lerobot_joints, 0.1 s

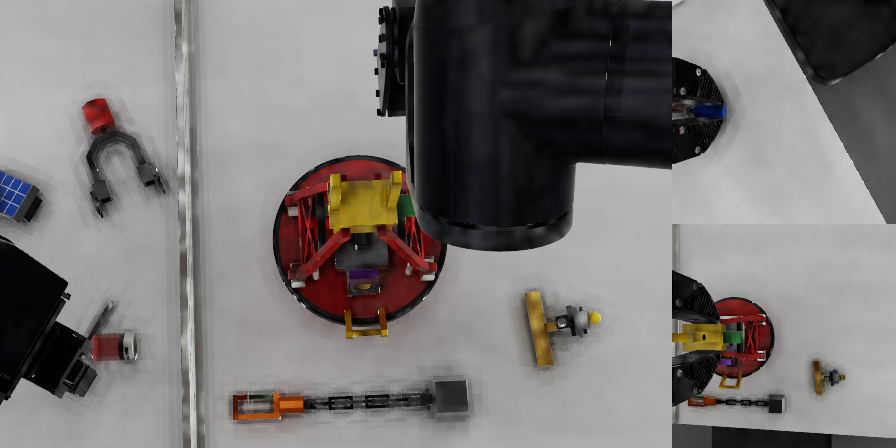R joints -108 -22 110 -100 119 -68 -36, 448 -83 284, 1 1 -100, -100 3 -1, 25. L joints -55 43 -80 -80 -91 -69 -23, 348 263 18, -5 2 -100, 53 85 -1, 11. Camera 203 11 1071, 25 -2 -97, -8 -100 0
{"right_j1.pos": -108.4, "right_j2.pos": -21.8, "right_j3.pos": 109.6, "right_j4.pos": -100.0, "right_j5.pos": 118.9, "right_j6.pos": -68.0, "right_j7.pos": -35.7, "right_grip.pos": 25, "left_j1.pos": -54.7, "left_j2.pos": 43.2, "left_j3.pos": -79.8, "left_j4.pos": -80.3, "left_j5.pos": -91.5, "left_j6.pos": -68.7, "left_j7.pos": -23.4, "left_grip.pos": 11}

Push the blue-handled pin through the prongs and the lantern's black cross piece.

{"right_j1.pos": -108.4, "right_j2.pos": -21.8, "right_j3.pos": 109.6, "right_j4.pos": -100.0, "right_j5.pos": 118.9, "right_j6.pos": -68.0, "right_j7.pos": -35.7, "right_grip.pos": 25, "left_j1.pos": -56.2, "left_j2.pos": 46.2, "left_j3.pos": -77.4, "left_j4.pos": -84.6, "left_j5.pos": -85.5, "left_j6.pos": -72.0, "left_j7.pos": -28.7, "left_grip.pos": 0}
